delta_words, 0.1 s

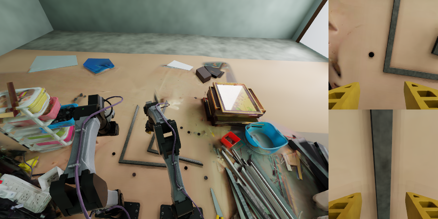R -60 770 531, 0 100 -1, 97 0 -26, 42. L -265 574 398, -3 94 33, 100 1 8, 41. Camera 813, 1 71 70, 100 -1 0

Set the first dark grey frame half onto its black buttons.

R left 1 down 11 away 1 tipaway 0 open 1 L open 1
